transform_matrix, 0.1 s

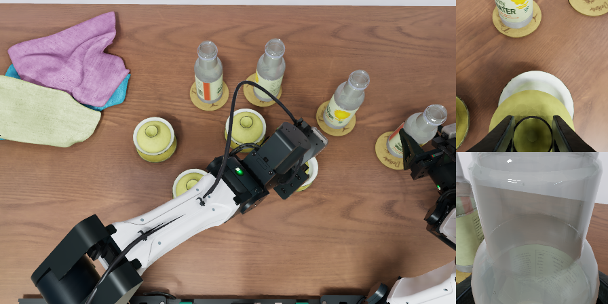R 357 -363 119, 94 30 -18, 31 -95 3, 61. L 285 -99 137, 42 -51 -75, -77 -63 0, 27. Camera 23 45 913, 34 -2 -94, 0 -100 2
right matrix: 0.159 0.310 0.937 0.357 0.080 -0.950 0.301 -0.363 0.984 0.027 -0.176 0.119; gripper: 0.061
left matrix: 0.475 -0.773 0.420 0.285 -0.577 -0.634 -0.515 -0.099 0.665 0.002 -0.747 0.137; gripper: 0.027

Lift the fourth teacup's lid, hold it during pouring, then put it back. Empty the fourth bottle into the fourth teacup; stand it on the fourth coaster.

right matrix: 0.191 0.301 0.934 0.356 0.048 -0.954 0.297 -0.362 0.980 -0.012 -0.197 0.106; gripper: 0.049
left gripper: 0.015
